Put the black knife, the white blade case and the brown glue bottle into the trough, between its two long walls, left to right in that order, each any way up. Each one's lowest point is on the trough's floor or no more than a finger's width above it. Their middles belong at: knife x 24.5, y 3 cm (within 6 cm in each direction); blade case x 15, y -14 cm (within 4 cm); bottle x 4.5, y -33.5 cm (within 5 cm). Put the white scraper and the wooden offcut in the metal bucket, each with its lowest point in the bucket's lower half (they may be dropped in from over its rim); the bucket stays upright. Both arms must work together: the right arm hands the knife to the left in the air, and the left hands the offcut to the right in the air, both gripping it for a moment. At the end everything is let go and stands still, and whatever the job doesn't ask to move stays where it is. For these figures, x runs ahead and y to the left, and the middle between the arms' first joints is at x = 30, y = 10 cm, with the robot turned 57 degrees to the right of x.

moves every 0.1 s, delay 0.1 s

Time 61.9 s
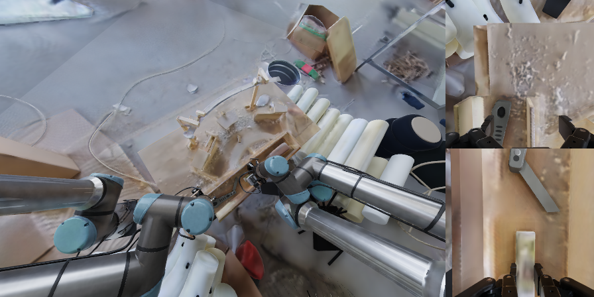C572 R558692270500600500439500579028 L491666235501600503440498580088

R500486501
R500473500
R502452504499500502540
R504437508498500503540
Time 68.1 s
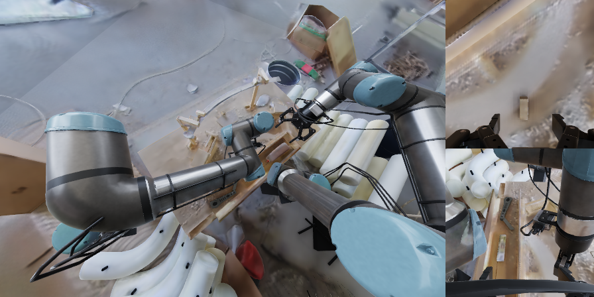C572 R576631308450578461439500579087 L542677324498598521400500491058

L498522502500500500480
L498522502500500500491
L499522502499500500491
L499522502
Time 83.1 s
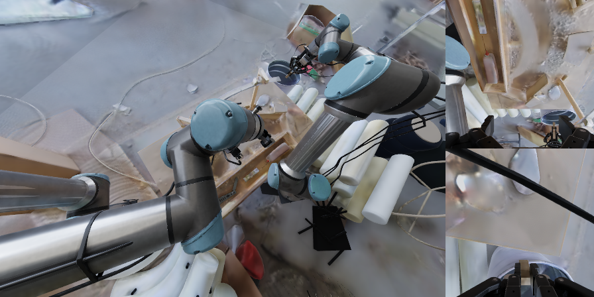C572 R628661443488598517424480562015 L541602304553574541439500579088

R539549597519501488490
R537549591519501488490
R532545579517501489490
R525538563514501491490
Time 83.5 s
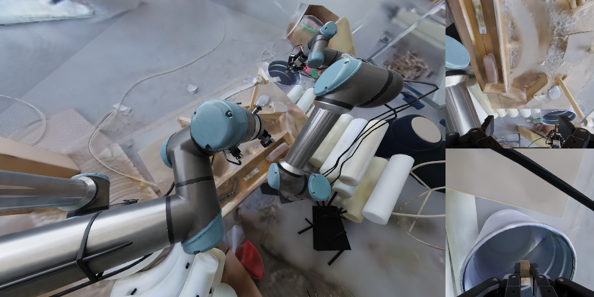C572 R638672466498595532422479559015 L541602304553574541439500579088

R518528545510501493490
R511519528506501496490
R506511516504501498490
R503506508
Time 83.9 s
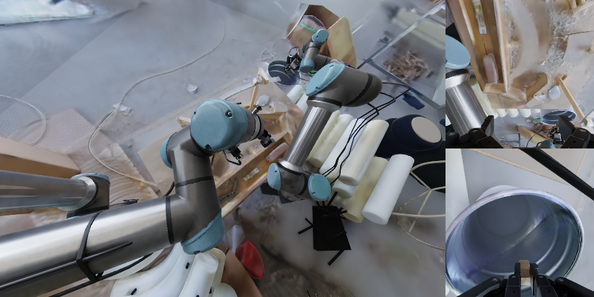C572 R643679479504591541421478558015 L541602304553574541439500579088

R501504504
R500503502
R500502501
hold
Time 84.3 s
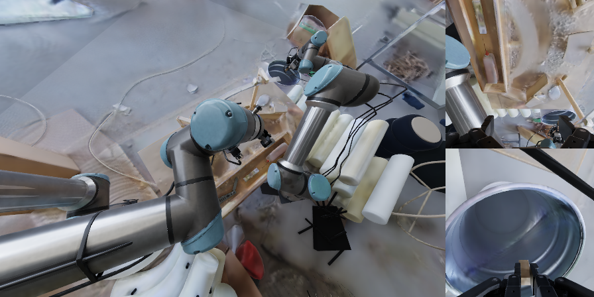C572 R643680480505591542422477558015 L541602304553574541439500579088

hold
hold
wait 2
R499500500500500500540
R499499500500500500540
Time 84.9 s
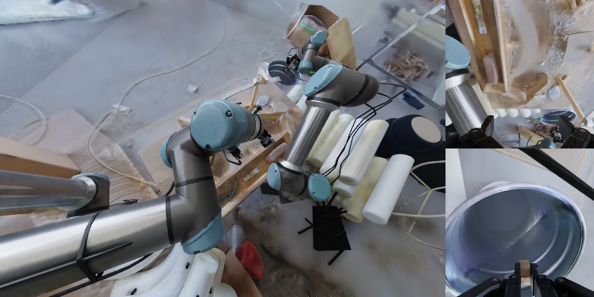C572 R643680480505591542422477558015 L541602304553574541439500579088

R500499500500500500540
R500499500500500500540
R500499499500500500540
R500499500500500500540
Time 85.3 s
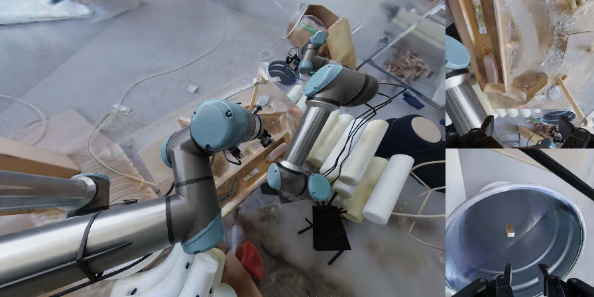C572 R643681480505591542422477558046 L541602304553574541439500579088

R500499500500500500534
R500499500500500500532
R500499500500500500524
R500499500500500500510
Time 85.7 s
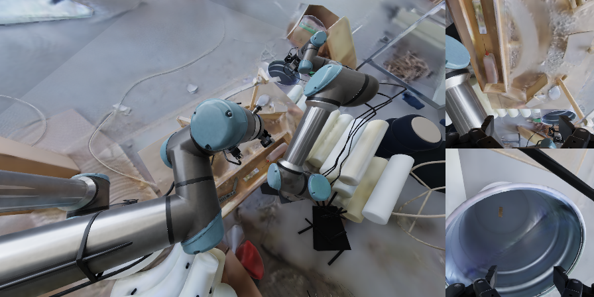C572 R643681480505591542422477558082 L541602304553574541439500579088

hold
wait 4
R497501497498499500500
R486503487494498502500
R470506471488497504500
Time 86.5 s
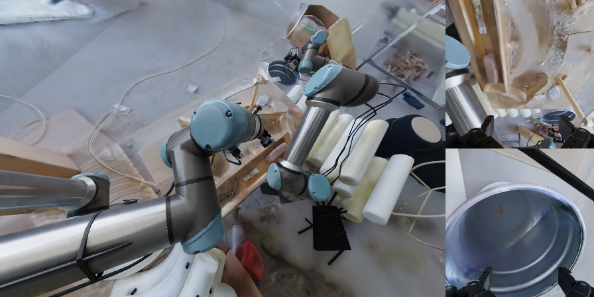C572 R643680480505591542422478558087 L541602304553574541439500579088

R452507452482495507500
R434509430475494510500
R421507409469492512500
R412503391465492513500
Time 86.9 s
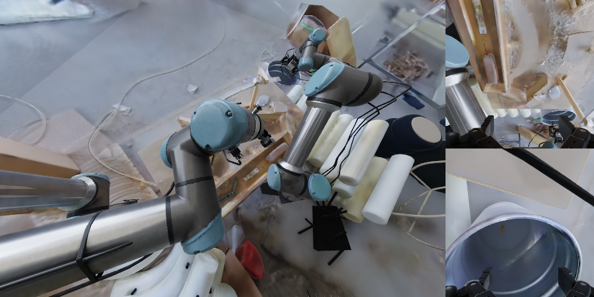C572 R633682470499596529421481558087 L541602304553574541439500579088

R431501411472493510500
R430495402471494510500
R431490396470494509500
R430485388468494509500
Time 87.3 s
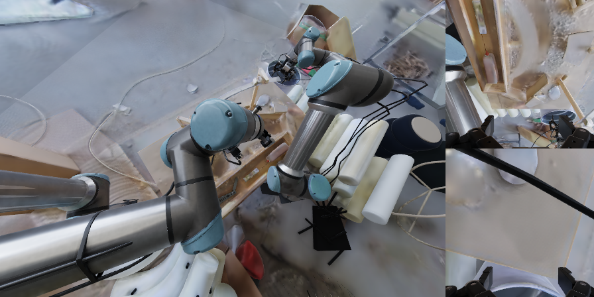C572 R615682447489599503419489557087 L541602304553574541439500579088

R446487411475495507500
R451485414476496507500
R460485425480496506500
R468487439483497505500
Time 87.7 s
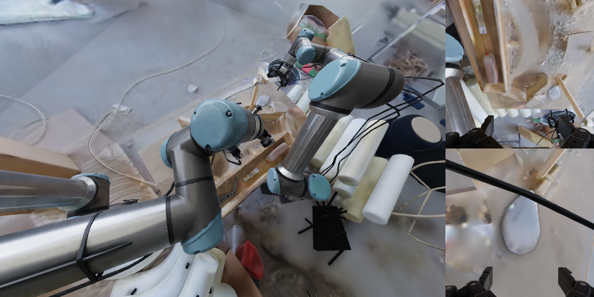C572 R600678424483596480417496555087 L541602304553574541439500579088

R478491457488498503500
R486494473493499502500
R493497485496499501500
R496499492
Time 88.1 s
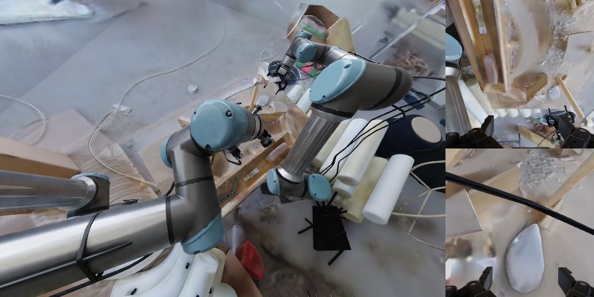C572 R594675412480593469416500554087 L541602304553574541439500579088

R498500496
R499501498
R499501499
hold
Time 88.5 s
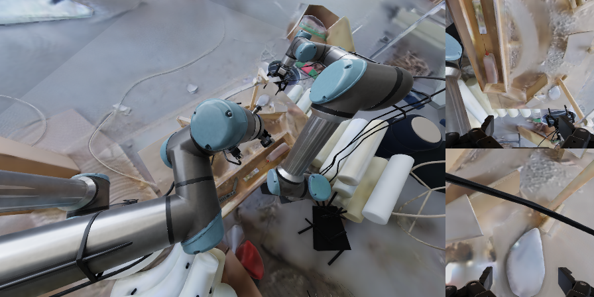C572 R594675411480593468415500553087 L541602304553574541439500579088

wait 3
R498518499
R493548495500497500500
R490563492500496500500
R491556493500496500500
R494540494
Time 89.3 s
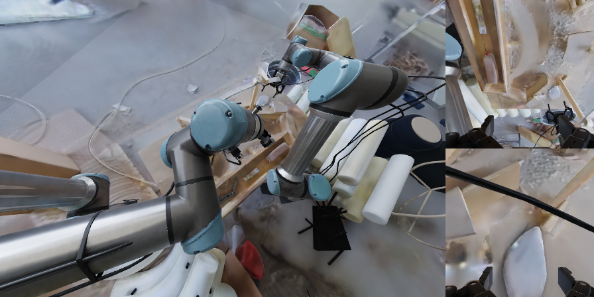C572 R592683410480593468414500552087 L541602304553574541439500579088

R497523496
R499512498
R500506499
R500503500
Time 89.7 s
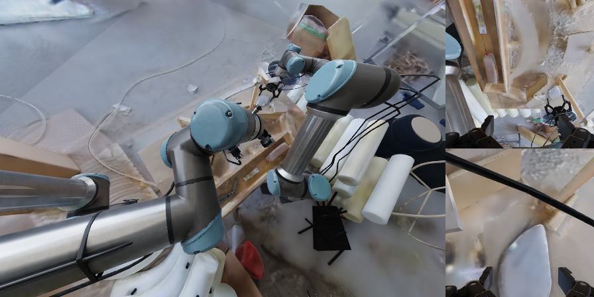C572 R591690409481593467413500550087 L541602304553574541439500579088

hold
hold
hold
hold
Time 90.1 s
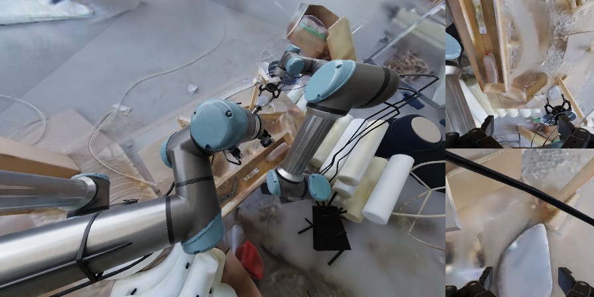C572 R591691409481593467413500550087 L541602304553574541439500579088

hold
R500500500
R500501500
hold
R500502500
R500503500
R500503499
R500503499
R499504499
R499503499
R499504499
R499504499
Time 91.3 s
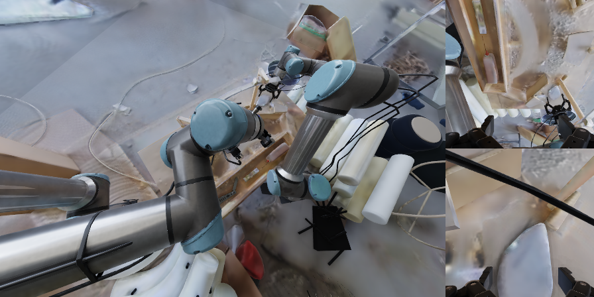C572 R591692409481593467413500550087 L541602304553574541439500579088

R500503499
R500504499
R500504499
R500503499
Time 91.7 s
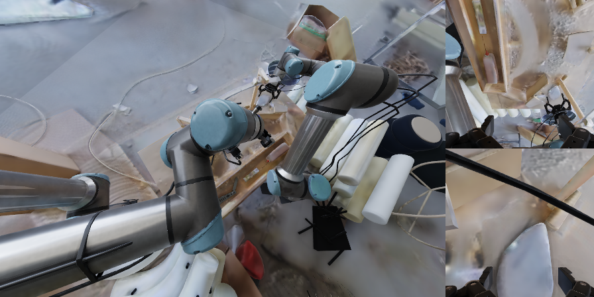C572 R591693408481593467413500550087 L541602304553574541439500579088

R500504499
R499504499
R499503499
R499503499
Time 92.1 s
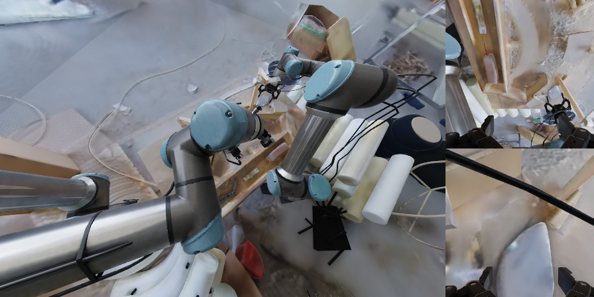C572 R591693408481593467413500550087 L541602304553574541439500579088

R499503499
R500503499
R500503499
R500503499
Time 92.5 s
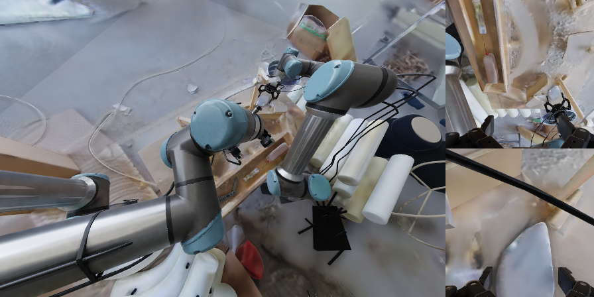C572 R591694408481593467413500550087 L541602304553574541439500579088

R500502499
R500502500
hold
hold
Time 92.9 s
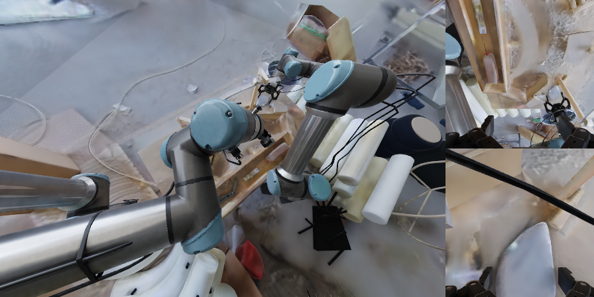C572 R591695408481593467413500550087 L541602304553574541439500579088

R500501500
hold
R500501500
hold
R500502500
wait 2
R500501500
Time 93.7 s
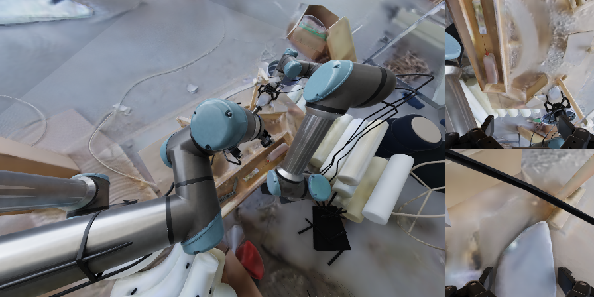C572 R591696408481593467413500550087 L541602304553574541439500579088

R500501500
R500502500
hold
R500502500
R500500500
hold
R500499500
R500498499
R501497499
R501496499
R501495500
R501495500
R501496501
R501496502
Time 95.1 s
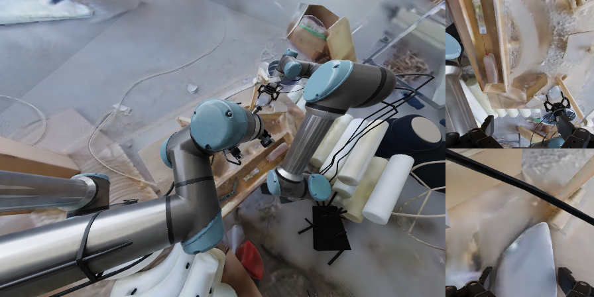C572 R590696408481592467413500550088 L541602304553574541439500579088

R501496502
R501496502
R501497501
R501498501
R500499501
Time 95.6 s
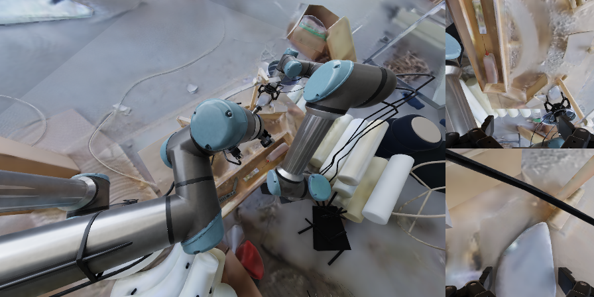C572 R591695408481593467413500550088 L541602304553574541439500579088

hold
hold
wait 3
R499500499500500500460
R500500499500500500460
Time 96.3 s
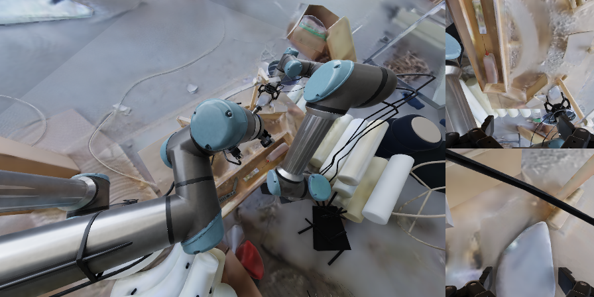C572 R591695408481593467413500550088 L541602304553574541439500579088

R500500499500500500460
hold
R506493504500500500460
R513486509500500500460
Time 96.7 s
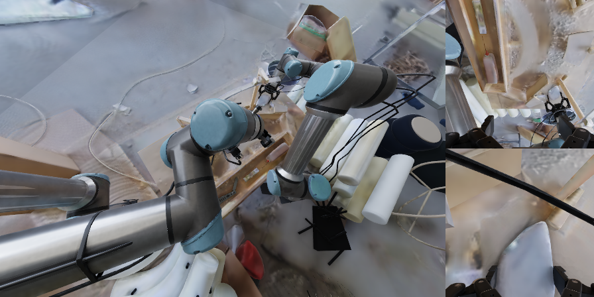C572 R591695408481593467413500550076 L541602304553574541439500579088

R525474518500500500460
R535463526
R542456531
R546453533
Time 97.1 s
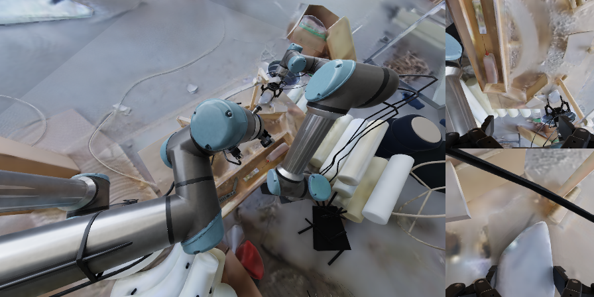C572 R595689412481593468413500550076 L541602304553574541439500579088

R546451532
R545450531501502500490
R535454524502503499490
R525458517503505499490
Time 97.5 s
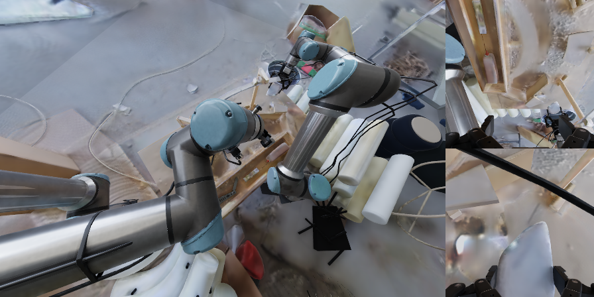C572 R606677419481593468414500550076 L541602304553574541439500579088

R515470510502505499490
R509479506502504499490
R505487504
R503493502
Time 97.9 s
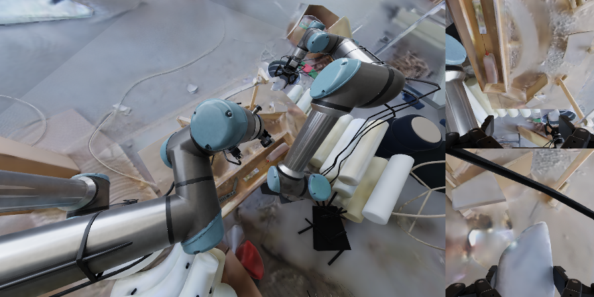C572 R610670422481593470415500553076 L541602304553574541439500579088

R502496502
R501497501
R501498501
hold
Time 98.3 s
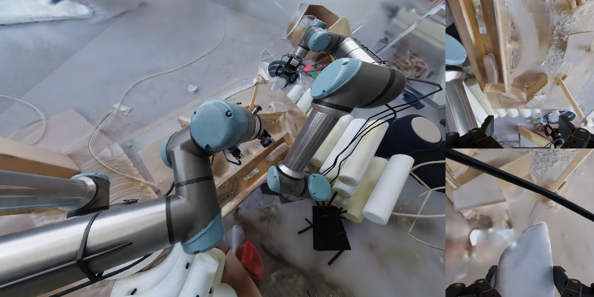C572 R611669423481594471416500554076 L541602304553574541439500579088

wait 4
R501502503501501500490
R506507513503504498490
R514513528507510495490
R523521545511517492490
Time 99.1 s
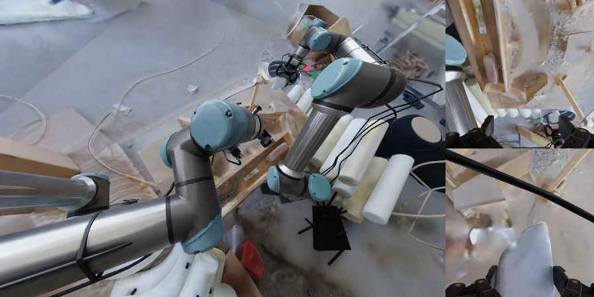C572 R611668424481594472417499555076 L541602304553574541439500579088

R532528562515524490490
R540532576519530488490
R547532587523535488490
R553531593526539489490
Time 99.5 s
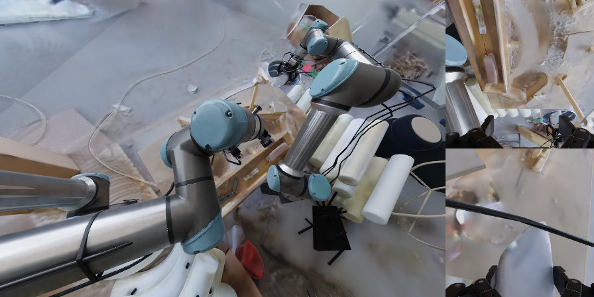C572 R618674438485598487428498569076 L541602304553574541439500579088

R556527594528541490490
R558522591529542493490
R557516585529541495490
R553511575528538497490
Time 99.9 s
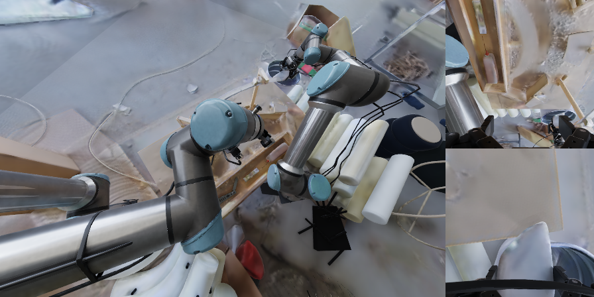C572 R631680460494599513454485587076 L541602304553574541439500579088

R547507564526534499490
R539505551522528500490
R529503536516520501490
R519503523511513501490
